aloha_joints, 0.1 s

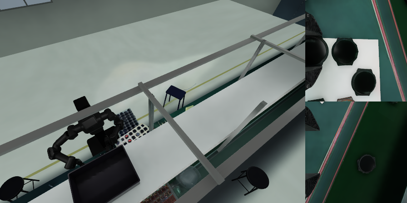R joints 0 -61 9 -125 -85 68 -29, 375 -278 89, 38 17 -91, 42 -91 1, 74. L joints 3 18 -33 -124 90 71 86, 252 32 34, 32 -11 -94, -32 -95 0, 56. Camera 1167 133 2054, -53 34 -78, 54 84 0
[0.059, 0.319, -0.582, -2.163, 1.578, 1.237, 1.501, 0.52, 0.004, -1.061, 0.150, -2.178, -1.484, 1.193, -0.501, 0.68]

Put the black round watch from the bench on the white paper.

[0.059, 0.319, -0.582, -2.163, 1.578, 1.236, 1.501, 0.45, 0.003, -1.064, 0.153, -2.178, -1.486, 1.189, -0.501, 0.68]
